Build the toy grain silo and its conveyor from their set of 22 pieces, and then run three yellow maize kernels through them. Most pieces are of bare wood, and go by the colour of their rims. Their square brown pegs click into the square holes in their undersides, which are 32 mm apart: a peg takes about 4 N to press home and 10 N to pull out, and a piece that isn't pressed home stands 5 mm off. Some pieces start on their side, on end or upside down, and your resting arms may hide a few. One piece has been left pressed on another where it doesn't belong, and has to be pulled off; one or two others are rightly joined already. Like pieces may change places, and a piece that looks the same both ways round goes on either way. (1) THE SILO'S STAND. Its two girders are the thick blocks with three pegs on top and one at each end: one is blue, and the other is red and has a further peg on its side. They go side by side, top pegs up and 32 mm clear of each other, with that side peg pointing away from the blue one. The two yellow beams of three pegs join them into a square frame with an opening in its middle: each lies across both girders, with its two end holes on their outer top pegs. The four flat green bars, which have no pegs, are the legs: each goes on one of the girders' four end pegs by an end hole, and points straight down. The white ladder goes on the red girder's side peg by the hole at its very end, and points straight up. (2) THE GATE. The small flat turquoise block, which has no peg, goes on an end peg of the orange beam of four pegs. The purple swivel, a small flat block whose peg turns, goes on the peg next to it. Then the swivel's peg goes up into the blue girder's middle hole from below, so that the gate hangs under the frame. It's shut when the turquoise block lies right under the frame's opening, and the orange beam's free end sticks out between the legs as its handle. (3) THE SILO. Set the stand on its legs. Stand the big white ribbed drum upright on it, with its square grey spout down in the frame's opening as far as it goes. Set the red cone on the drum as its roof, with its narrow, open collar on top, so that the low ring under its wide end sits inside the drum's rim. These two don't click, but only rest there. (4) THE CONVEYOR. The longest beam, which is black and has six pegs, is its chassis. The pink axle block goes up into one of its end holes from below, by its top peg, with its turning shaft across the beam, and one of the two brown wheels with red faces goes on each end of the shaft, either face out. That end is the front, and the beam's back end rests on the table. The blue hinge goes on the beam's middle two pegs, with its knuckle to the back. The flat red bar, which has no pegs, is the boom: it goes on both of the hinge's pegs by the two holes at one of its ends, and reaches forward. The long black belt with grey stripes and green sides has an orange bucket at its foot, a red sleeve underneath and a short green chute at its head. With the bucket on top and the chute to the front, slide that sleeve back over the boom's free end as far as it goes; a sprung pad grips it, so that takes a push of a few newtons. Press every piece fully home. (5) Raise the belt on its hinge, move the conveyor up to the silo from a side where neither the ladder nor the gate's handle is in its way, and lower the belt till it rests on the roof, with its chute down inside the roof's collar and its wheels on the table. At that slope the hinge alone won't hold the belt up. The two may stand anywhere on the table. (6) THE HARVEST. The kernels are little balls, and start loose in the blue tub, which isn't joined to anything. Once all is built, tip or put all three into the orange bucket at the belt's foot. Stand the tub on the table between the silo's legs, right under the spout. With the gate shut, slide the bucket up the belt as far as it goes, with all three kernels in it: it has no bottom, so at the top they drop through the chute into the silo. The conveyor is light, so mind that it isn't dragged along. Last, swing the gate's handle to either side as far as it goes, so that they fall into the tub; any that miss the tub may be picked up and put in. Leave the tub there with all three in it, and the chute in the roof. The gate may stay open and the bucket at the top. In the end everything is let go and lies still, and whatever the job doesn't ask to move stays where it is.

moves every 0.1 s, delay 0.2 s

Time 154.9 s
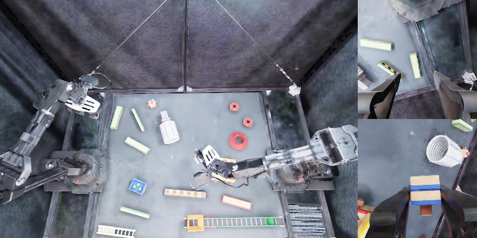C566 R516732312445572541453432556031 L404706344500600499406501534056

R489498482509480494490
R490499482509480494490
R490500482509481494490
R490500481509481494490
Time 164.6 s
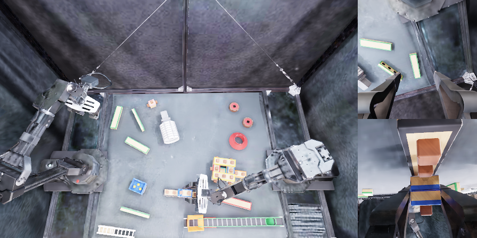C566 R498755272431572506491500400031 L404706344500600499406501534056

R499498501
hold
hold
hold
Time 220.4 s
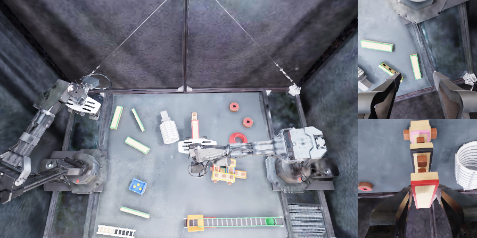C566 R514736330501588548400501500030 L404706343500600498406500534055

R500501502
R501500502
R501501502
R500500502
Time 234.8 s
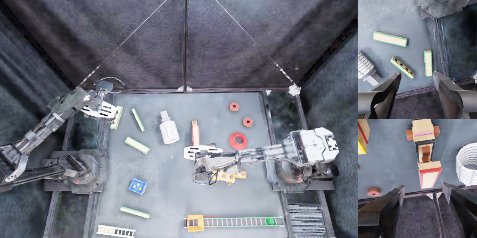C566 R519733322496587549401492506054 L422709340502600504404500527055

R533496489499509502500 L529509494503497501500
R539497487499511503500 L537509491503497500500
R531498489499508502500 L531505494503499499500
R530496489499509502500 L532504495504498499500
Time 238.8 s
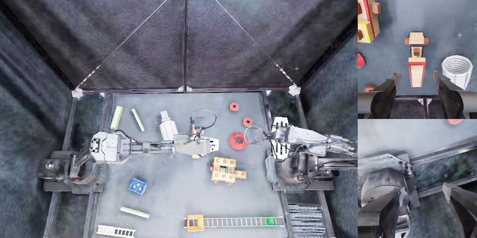C566 R598716322515597521514477596054 L516734319499595531400499499055

R521495508497522504500 L500495500
R519494509497522504500 L500496500
R515493511498522505500
R512491513498521506500
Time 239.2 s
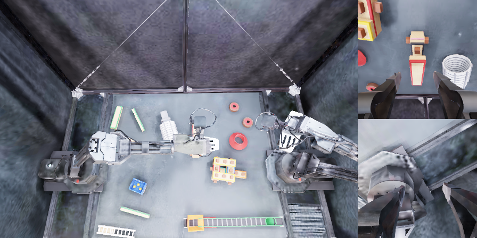C566 R607714325514598514543481588054 L516732319500595531400501499055

R508491516498521506500
R506491519498521506500
R500491523497521506500
R495491526497521506500
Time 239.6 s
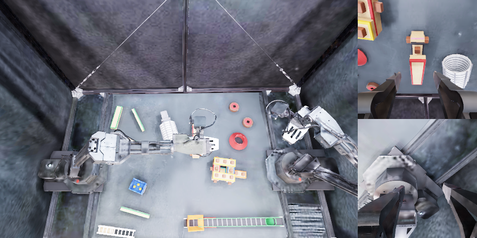C566 R612712328510599509566486574054 L516732319501595532400501499055

R489492528497520506500
R487494527498517505500
R487495524498514504500
R491497516499508503500
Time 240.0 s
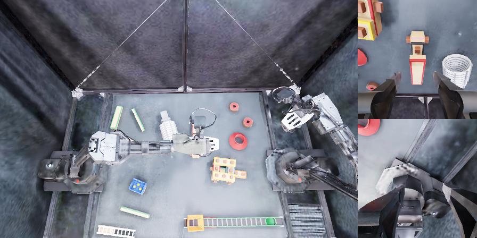C566 R611709335505600505583493555054 L516732319501595532400501499055

R492497515499507502500
R492497514499507502500
R492497514499506502500
R493497513499506502500
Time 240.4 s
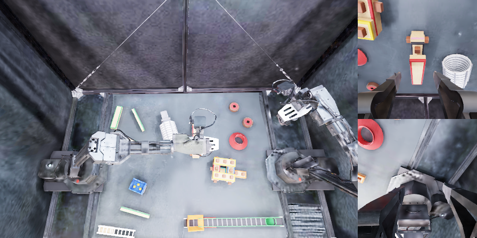C566 R608708340502600503589496545054 L516732319501595532400501499055

R493498513499506502500
R494498513499506502500
R494498513500505502500
R495498510500504501500
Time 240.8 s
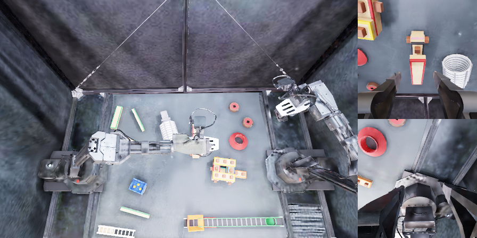C566 R606708342501600502593499538054 L516732319501595532400501499055

R496499508
R496499506
R497499505
R497499505
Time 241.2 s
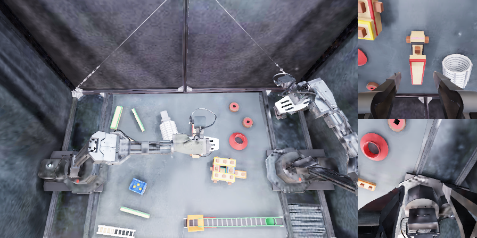C566 R606707344500600502594499534054 L516732319501595532400501499055

R497500504
R497500503
R498500502
hold
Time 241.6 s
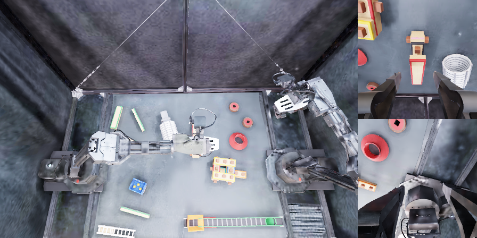C566 R605707345500600502594500534054 L516732319501595532400501499055

hold
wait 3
L498516502500500502500
L497530505
L497528506500500503500
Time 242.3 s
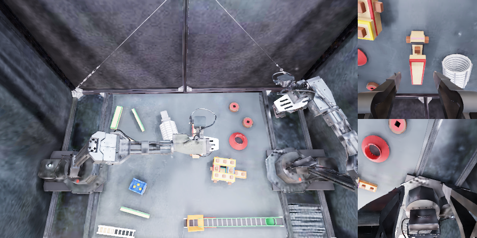C566 R605707345499600502594500534054 L516732319500595532400501499055

L498533509
L498537512
L499530511
L499529511
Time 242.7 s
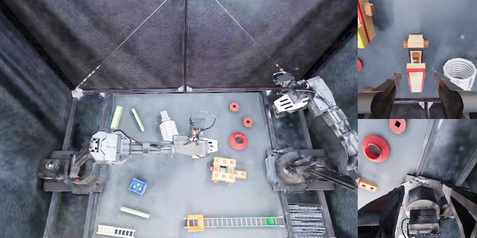C566 R605707345499600502594500534054 L515740320500595531400500500055

L498528510
L498529509
L498522508
L498519507
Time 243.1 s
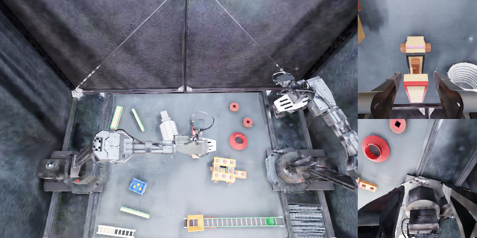C566 R605707345499600502594500534054 L515747323500595531400500501055

L498519507
L498519507
L498518506
L498517505
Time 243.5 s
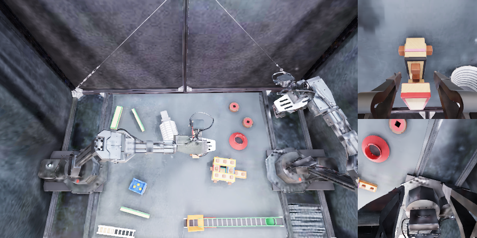C566 R605707345499600502594500534054 L515751324500595531400500501055

L500511504500499500500
L502506504
L502504504
L501505504
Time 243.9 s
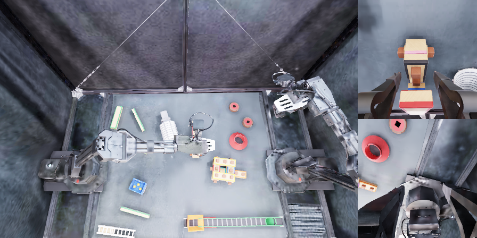C566 R605707345499600502594500534054 L515753325500595531400500501055

L501505504
L501505503
L502505503
L502505503
L501503503
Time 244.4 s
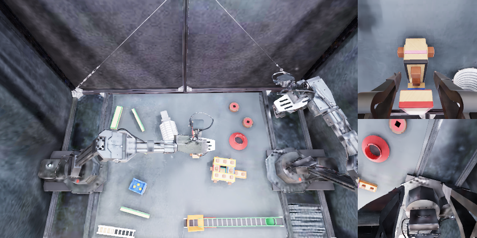C566 R605707345499600502594500534054 L515753325500595531400500500055

L501501501
hold
hold
hold
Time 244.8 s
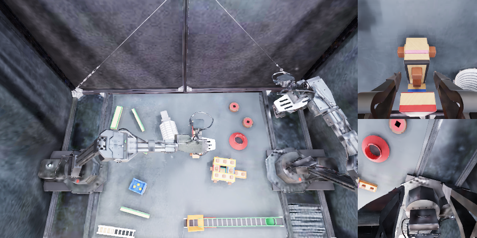C566 R605707345499600502594500534054 L515754326499595531400499500055

hold
L500501500500500499460
L500500500500500499460
L500500500500500499460
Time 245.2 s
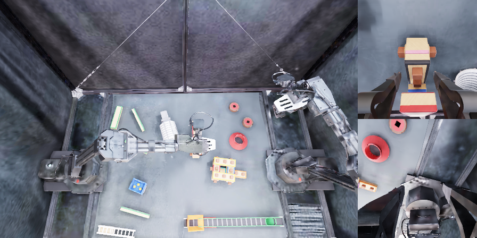C566 R605707345499600502594500534054 L516754326499595531400500500049

L499500500500500500470
L498500500500500500470
L498501500500500501470
hold
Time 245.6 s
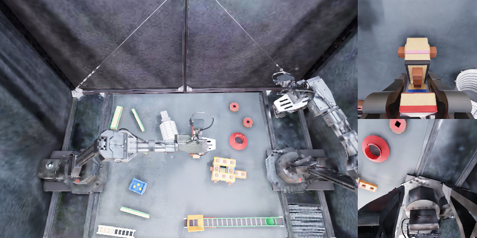C566 R605707345499600502594500534054 L516754326500595531400500499031

L498500500
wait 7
R494512505497499499500 L501487503499500498490
R487524510495497499500 L502475505499500496490
R483531512494496498500 L503467507499500495490
R482534511494496497500 L507464513498501489490
R482536511493496497500 L511468519497501484490
R483534510494496498500 L512472521496501483490
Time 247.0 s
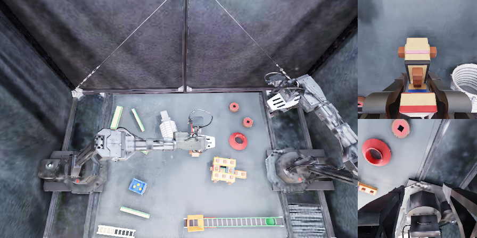C566 R600714349501600498593500537054 L515750327501595530400501499031

R483535510494496497500 L512474523496501483490
R482535510493497497500 L512474522496501482490
R483533509494497497500 L513474520497502482490
R483531511494497498500 L513473520497502482490
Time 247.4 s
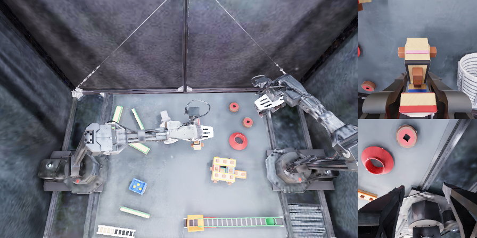C566 R595724353504600492591500541054 L517744334514595527401515499031

R481532513495496498500 L513472521496502482490
R482529512495496498500 L512473520497501483490
R483531510496496499500 L514471522497501482490
R485534508496496499500 L515470523496501480490
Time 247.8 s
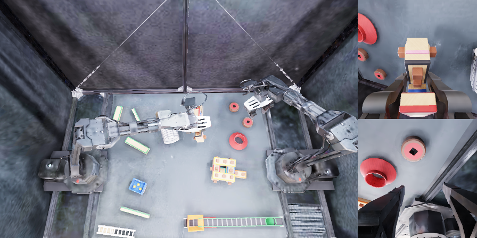C566 R588737358509598483590500545054 L519737342533592521406534499031

R489528506497497499500 L513473520497501482490
R493515503 L512472521497500482490
R497504501 L512471520497501482490
R498499501 L513471519497501483490
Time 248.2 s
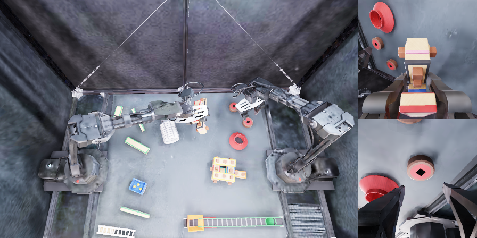C566 R584748360511597479588500547054 L521732349547586518413548498031

R498498500 L509477514499500488490
R499498499 L509479511499500489490
R499497499 L509479509500501489490
R499497499 L509478509500500489490
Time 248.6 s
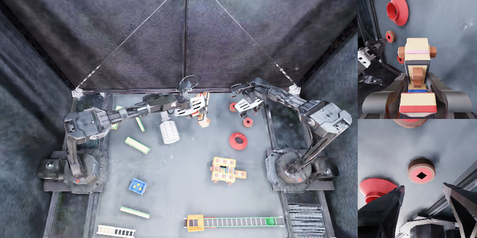C566 R584749361512597478588500547054 L523727356560579513421561496031

R500498499 L507479511500500490490
R499497500 L507480510500500491490
L507481509500500492490
L507480509501500491490
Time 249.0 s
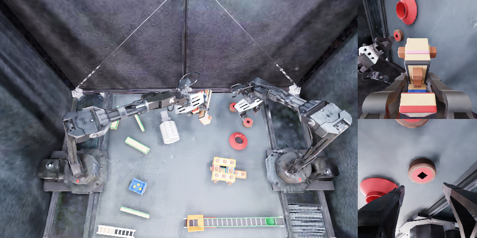C566 R583749361511597478588500548054 L524725358566574511426567496031

L508480509501500491490
L507482507501499493490
L505486505501499495490
L505485503502500496490
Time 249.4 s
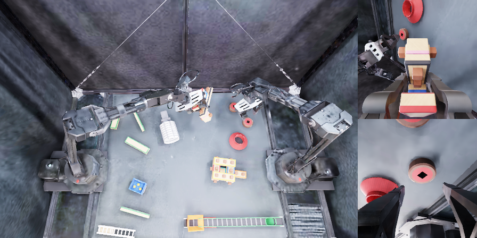C566 R583749361511597479588500548054 L525723360570571510429571495031

L505486503502500496490
L505487503502500496490
L505486503502500496490
L504487503502499496490
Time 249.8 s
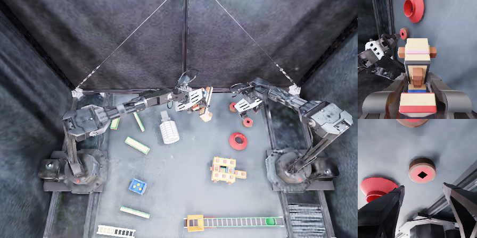C566 R583749361511597479588500548054 L525723360570570510430571494031

L504488502502500497490
L502492502
L501496501
hold
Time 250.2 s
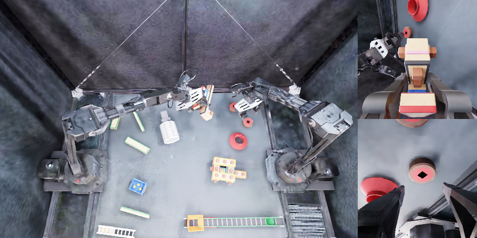C566 R583749361511597479588500548054 L526720361572568511432573495031

hold
hold
hold
hold
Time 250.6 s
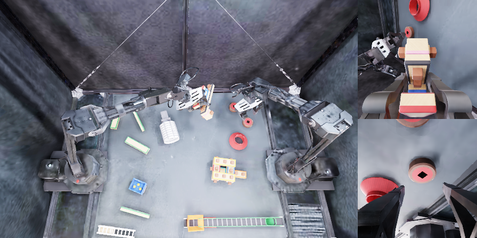C566 R583749361511597479588500548054 L526719361573568511432573496031

hold
R501503498
R502506498
R503508496499500499500
R503509495
R503510494
R503511493
R504513493497500499500
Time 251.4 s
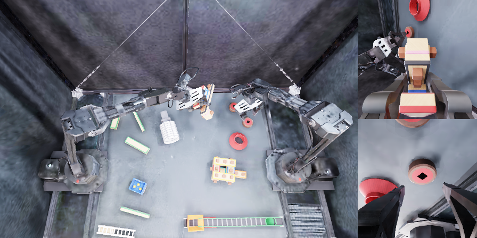C566 R583750360511597479588500548054 L526719361573568511432573496031

R503513493497500499500
R504513492497499498500
R504512493497500498500
R504512494
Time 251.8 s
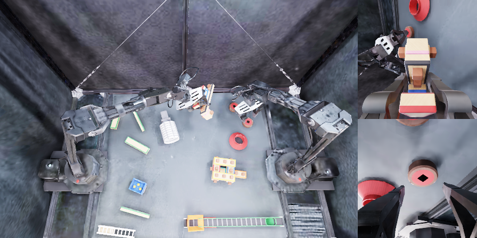C566 R584752359511597479588501548054 L526719361573568511432573496031

R504513494
R504513494
R504514494
R504514494
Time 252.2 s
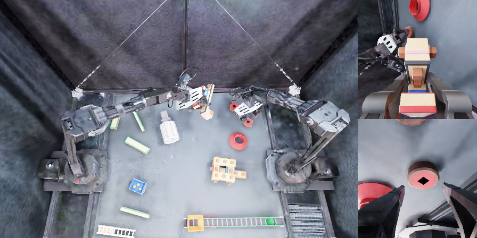C566 R584755359512597478588500548054 L526719361573568511432573496031

R504514493
R504513493
R504513493
R504514493
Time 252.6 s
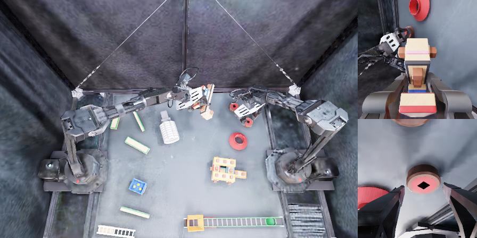C566 R585758358512597478588500548054 L526719361573568511432573496031

R503513493
R503512494
R502508496499500500500
R500504499500499500500
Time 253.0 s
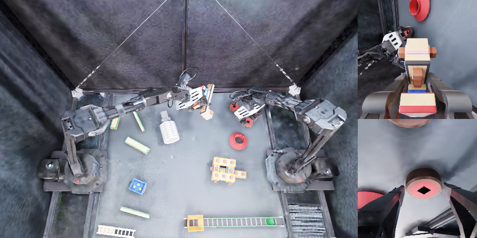C566 R585761357512597478588500548054 L526719361573568511432573496031

R499502501
hold
hold
R500502500
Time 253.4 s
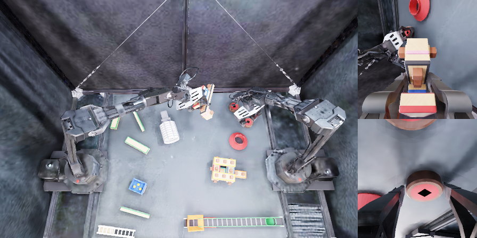C566 R585761357511597479588501548054 L526719361573568511432573496031

R501502500
R501502500
hold
hold
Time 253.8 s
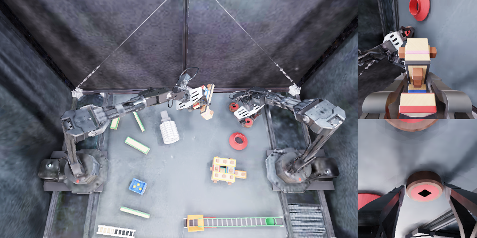C566 R585761358511597478587501549054 L526719361573568511432573496031

hold
hold
R500500500501500500460
R500500500501501501460
R500500499500501501460
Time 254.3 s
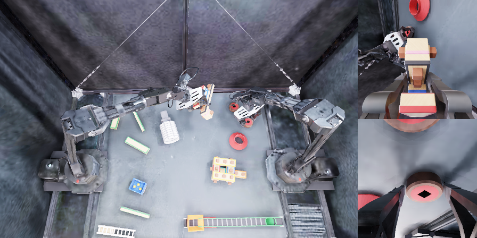C566 R585762358512597478587500549053 L526719361573568511432573496031

R501500499500500500460
R500500499500500500460
hold
hold
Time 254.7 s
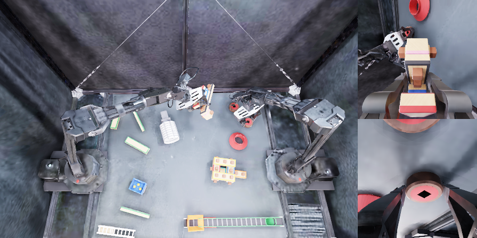C566 R585762358512597478587500549050 L526719361573568511432573496031

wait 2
R499485499500501501490 L514504498499502497490
R497470498500501502490 L527508495498505493490
R497466499500502502490 L529515495498505493490
R489464499500504507490 L530519494497505494490
R484463498500505510490 L532519493496505494490
R482461498500506512490 L533518491496506493490
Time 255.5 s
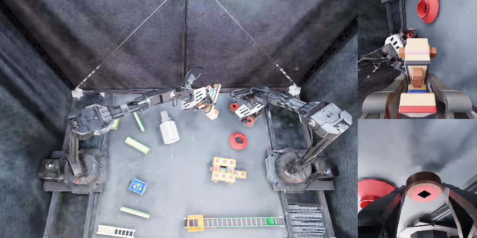C566 R584754356509597477588503547050 L533720361578562508438579499031

R481460498500507513490 L533518491496506493490
R481460498500507513490 L533518491496506492490
R481460497500507513490 L532516491496506492490
R481460497500507513490 L521514492497504496490
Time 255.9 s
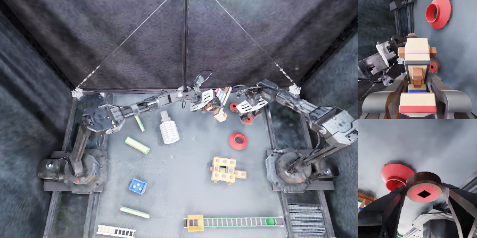C566 R578742353495597476590515541050 L544723360584554501446584502031

R480459497500507514490 L511509494497502499490
R480460497500508513490 L504508495
R481462499500507512490 L502507496
R484467499499506511490 L501507496
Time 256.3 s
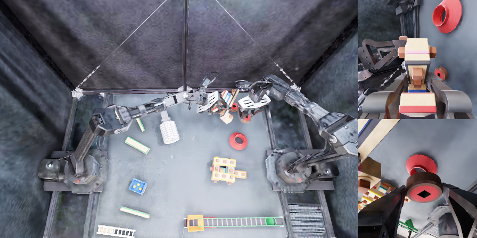C566 R572729350478594476589530534050 L550726359587549497451587502031

R487472500499505509490 L501507496
R489476501500505508490 L501505497
R490480501500504506490 L501504498
R492483502500503505490 L501502499
